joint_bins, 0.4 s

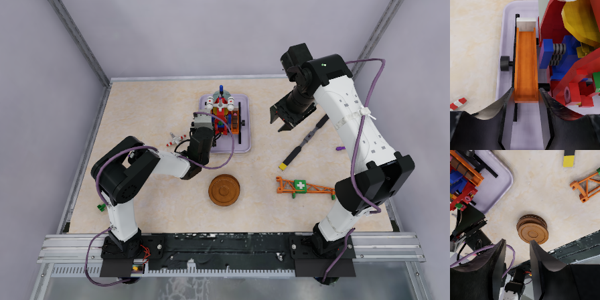R joints 20 98 110 -86 2 70, 314 -161 253, 27 7 -96, -74 -63 -25, 30. L joints -40 111 48 44 -37 -13, 420 76 66, 96 -2 -28, -2 -100 2, 29. Camera -114 -18 855, 49 2 -87, 0 -100 -2

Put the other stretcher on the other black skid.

128 128 128 128 128 128 89 128 128 128 129 129 128 129
